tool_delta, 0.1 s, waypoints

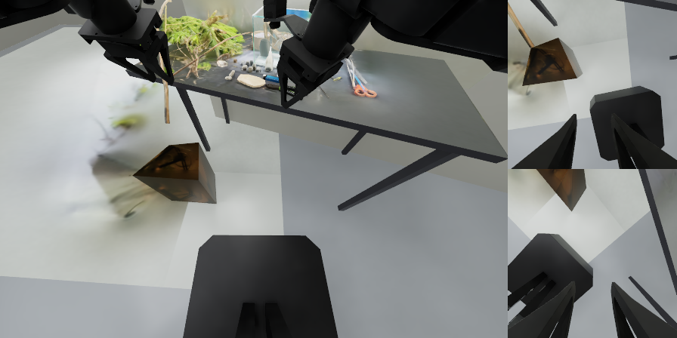R 76 168 263, -18 97 19, 71 0 71, 40. L -194 153 314, 5 97 25, 98 1 -20, 39. Base. Camera 326, 0 86 51, 100 0 0

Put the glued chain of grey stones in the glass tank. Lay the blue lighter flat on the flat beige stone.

R499501500500501499501 L500500500500500500501 B510499500
